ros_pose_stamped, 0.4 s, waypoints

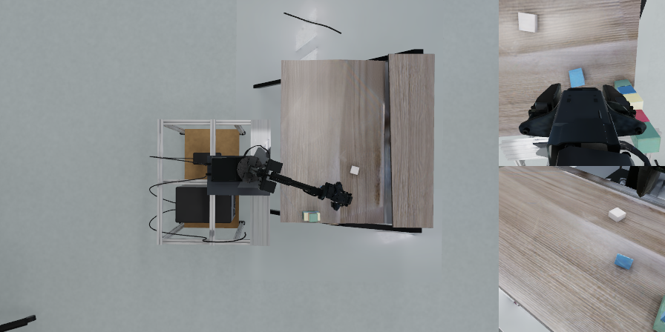R 312 -92 138, -2 0 -100, -11 -99 0, 50. Camera 55 17 1978, -3 0 -100, 100 1 -3
pose: {position: {x: 0.3120, y: -0.0924, z: 0.1375}, orientation: {x: -0.998, y: 0.055, z: 0.008, w: 0.002}}
gripper: {position: 0.0504}

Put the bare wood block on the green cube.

pose: {position: {x: 0.4010, y: -0.0066, z: 0.0472}, orientation: {x: -0.993, y: 0.120, z: 0.003, w: 0.002}}
gripper: {position: 0.0512}
